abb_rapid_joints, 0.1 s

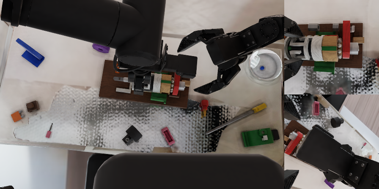R joints -122 -30 160 -106 -53 -22 24, 356 -51 160, -19 58 -79, 88 46 14, 100. L joints 82 163 62 -108 82 66 -1, 341 60 72, 0 2 -100, -100 2 0, 48. Camera 135 36 855, 21 2 -98, 9 -100 0
T_ROB_R: MoveAbsJ [-121.9,-29.7,160.5,-106.0,-53.1,-22.5,24.0], vmax, fine, tool0;
T_ROB_R: g_MoveTo 100.3;
T_ROB_L: MoveAbsJ [82.3,162.6,61.9,-107.9,82.0,65.7,-1.5], vmax, fine, tool0;
T_ROB_L: g_MoveTo 47.9;

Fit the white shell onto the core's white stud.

T_ROB_R: g_MoveTo 100.2;
T_ROB_L: MoveAbsJ [82.3,162.4,61.9,-108.0,81.8,65.6,-1.6], vmax, fine, tool0;
T_ROB_L: g_MoveTo 69.4;
